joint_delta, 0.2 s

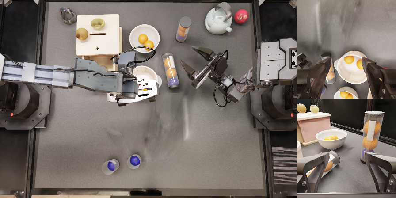R joints -7 31 66 35 -92 4, 165 -136 71, 68 73 -9, 73 -68 -1, 63. L joints -3 6 10 5 59 -99, -10 28 151, 5 -27 -96, -9 96 -27, 61. Camera -155 9 943, 18 0 -98, 0 -100 0

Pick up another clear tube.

R453510483509509487501 L500500500500500500501
